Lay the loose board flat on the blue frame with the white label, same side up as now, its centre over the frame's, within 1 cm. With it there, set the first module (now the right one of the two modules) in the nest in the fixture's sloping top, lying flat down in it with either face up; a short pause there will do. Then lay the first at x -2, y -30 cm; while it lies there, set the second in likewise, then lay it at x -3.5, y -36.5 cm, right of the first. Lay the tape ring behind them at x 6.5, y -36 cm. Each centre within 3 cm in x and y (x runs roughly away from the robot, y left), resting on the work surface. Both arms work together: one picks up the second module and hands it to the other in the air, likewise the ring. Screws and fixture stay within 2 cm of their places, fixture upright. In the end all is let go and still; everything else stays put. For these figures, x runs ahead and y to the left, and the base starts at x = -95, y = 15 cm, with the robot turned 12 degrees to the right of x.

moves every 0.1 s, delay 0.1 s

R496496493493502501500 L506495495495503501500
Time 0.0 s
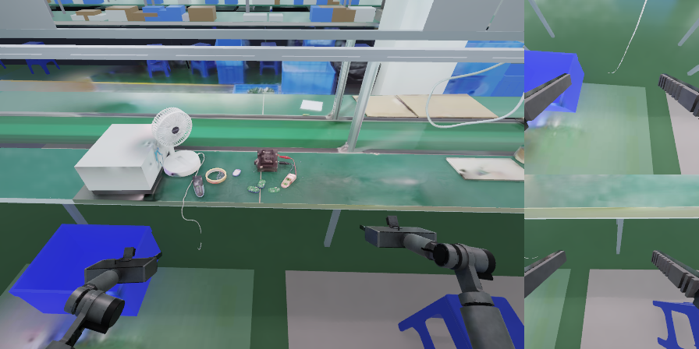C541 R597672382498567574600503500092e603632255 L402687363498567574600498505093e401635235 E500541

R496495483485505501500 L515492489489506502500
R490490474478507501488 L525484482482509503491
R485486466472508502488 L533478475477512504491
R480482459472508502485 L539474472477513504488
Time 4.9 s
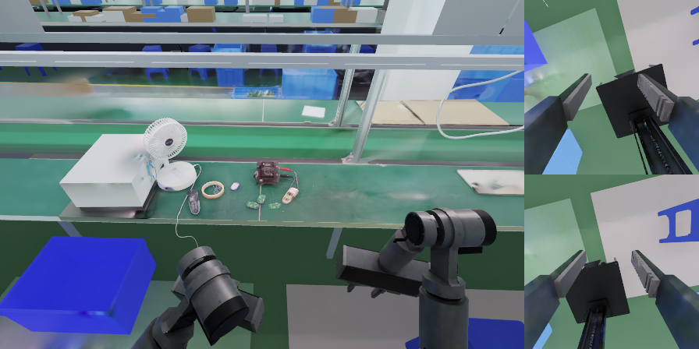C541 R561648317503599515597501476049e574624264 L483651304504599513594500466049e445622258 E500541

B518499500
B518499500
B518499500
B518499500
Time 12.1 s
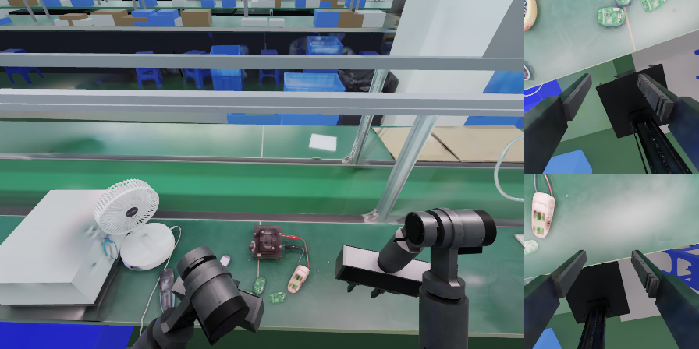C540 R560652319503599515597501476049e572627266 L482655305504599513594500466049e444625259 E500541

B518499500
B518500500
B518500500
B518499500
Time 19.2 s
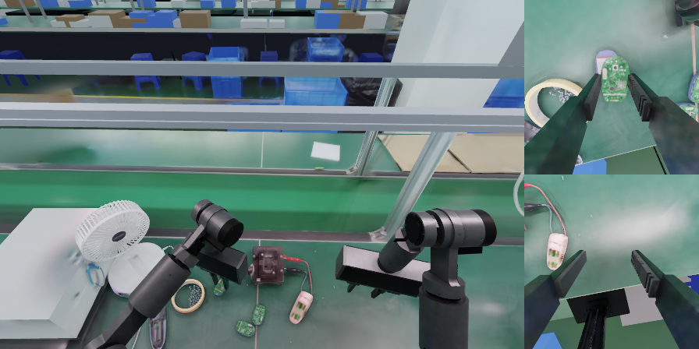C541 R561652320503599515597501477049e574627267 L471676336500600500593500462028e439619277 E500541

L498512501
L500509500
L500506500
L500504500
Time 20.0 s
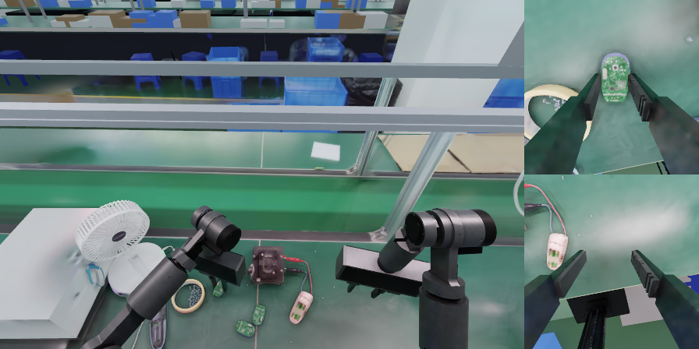C541 R561652320503599515597501477049e574627267 L470682336500600500594500465028e437620277 E500541

hold
hold
L500499500500500500514
L500500500500500500510
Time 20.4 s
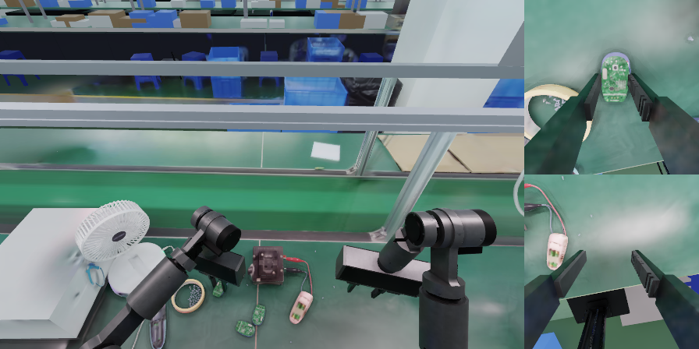C541 R561652320503599515597501477049e574627267 L470682336500600500594500465031e437620277 E500541

hold
hold
hold
hold
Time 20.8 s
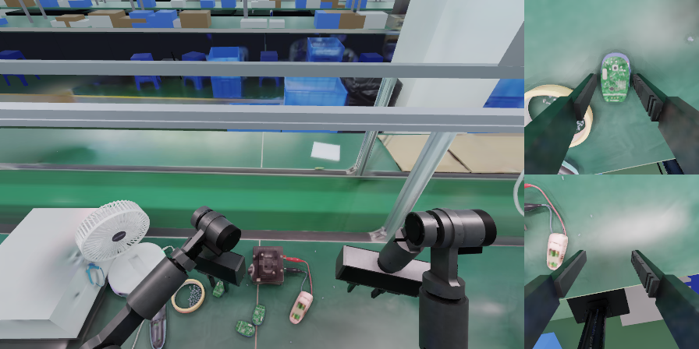C541 R561652320503599515597501477049e574627267 L470682336500600500594500465038e437620277 E500541

L500490500
L499481499500499500500
R491501500 L494475495500489500500
R482502499499500500500 L489472491500480500500
R468504499497500500500 L485481488500474500500
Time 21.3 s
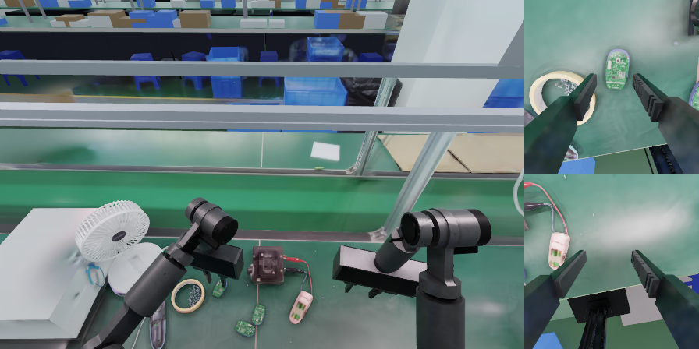C541 R558652319503599514597501477049e571627267 L468673335500600500597500476038e438619277 E500541

R456505499497500501500 L483490486500470500500
R447506498497500501495 L483494485500469500500
R442507498496500501495 L483496485500469500500
R440506498497500501500 L483496486499469500500e500506487
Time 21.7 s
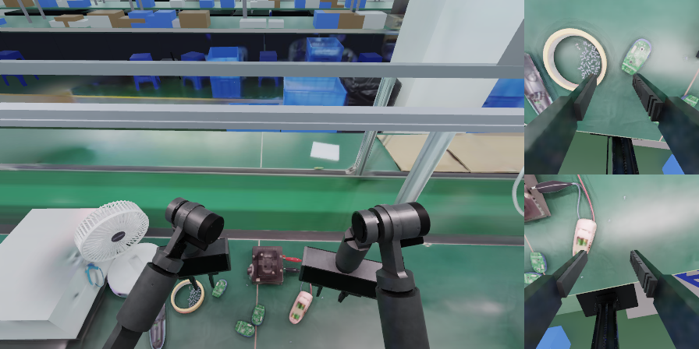C541 R539655318502600509597500476046e560623265 L461668329500600501598500522038e442621270 E500541

R440506498497500501500 L482496485499469500500e499505488
R440506498496500501500 L482497486500470500500
R440506498496500501500 L483497486500470500500
R449511499 L483496485500470500500
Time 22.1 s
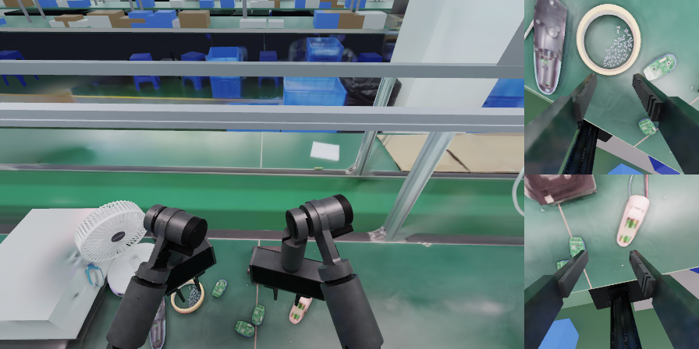C541 R513659317501600503597500475045e547615265 L453666323500600501576499565038e443623264 E500541

R457515499498500501500 L483496485500469500500e501503489
R476521499e500495508 L486497488499475500500e496504493
R494525500e509506505 L489498491499482500500
R501522501 L492499494500487500500
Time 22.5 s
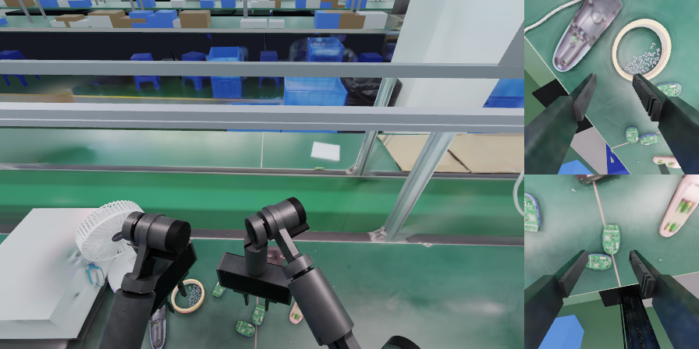C541 R498666317500600501597501475045e542609267 L447665318500600500543500590038e445624260 E500541

R500516500 L495499495500491500500
R500511500 L497499498500495500500e492504501
R500508500 Le488505503
R500504500e505502505
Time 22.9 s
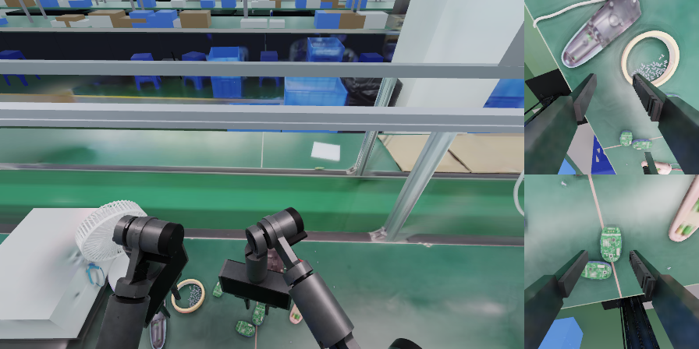C541 R498673317500600501597500475045e544611267 L444665316500600500532500595038e444625258 E500541

Re505501506
hold
hold
hold
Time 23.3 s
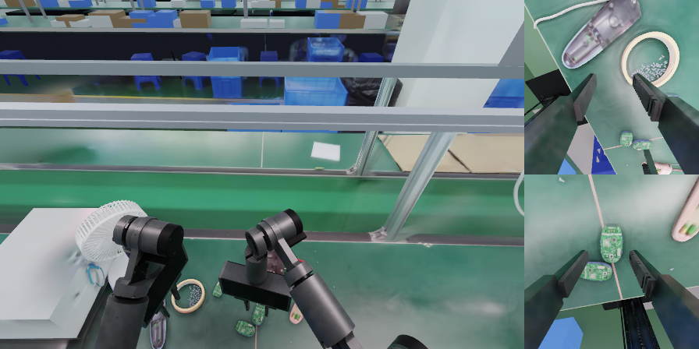C541 R498674317500600501597501475045e545612267 L444665316500600500532500595038e443626259 E500541

R501506500
R502512500
R502513500
R501513500
R501510500
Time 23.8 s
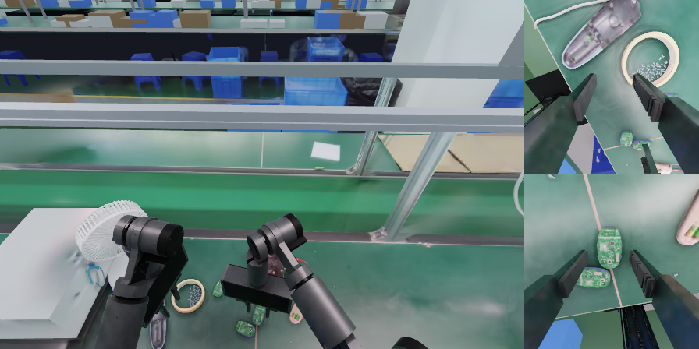C541 R499679317500600501597500475045e546613267 L444665316500600500532500595038e443626259 E500541

R501507500e506502505
R500505500e506501506
R500503501
R500501500500501500474
